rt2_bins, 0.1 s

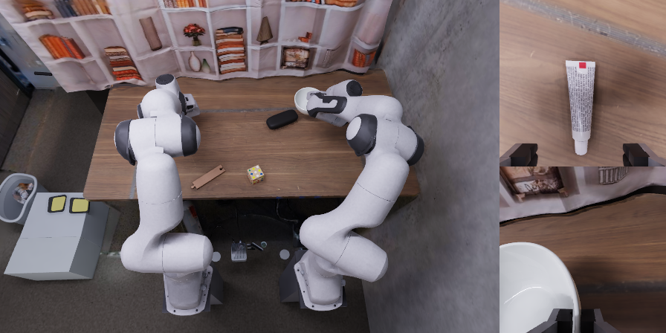R 731 -353 117, 52 15 -84, -1 -98 -19, 6. L 642 313 85, 0 -1 -100, 33 -94 1, 63. Camera -190 27 1239, 46 -2 -89, -3 -100 1

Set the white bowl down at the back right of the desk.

0 131 122 121 128 128 128 255 128 128 128 128 128 128 41
